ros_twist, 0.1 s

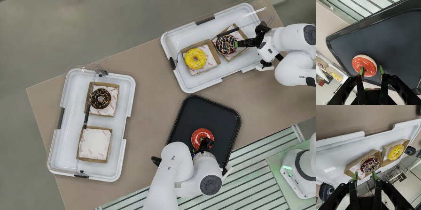R 576 -342 74, 42 29 -86, 12 92 37, 51. L 245 -1 26, 38 -19 -91, -51 78 -37, 52. Camera 221 197 1299, 19 -8 -98, -38 -93 0

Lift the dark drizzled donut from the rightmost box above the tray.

right_twist: {linear: {x: 0.000, y: 0.000, z: 0.000}, angular: {x: 0.00, y: 0.00, z: 0.00}}
right_gripper: {position: 0.051}
left_twist: {linear: {x: -0.007, y: 0.004, z: 0.015}, angular: {x: 0.00, y: 0.00, z: 0.00}}
left_gripper: {position: 0.052}
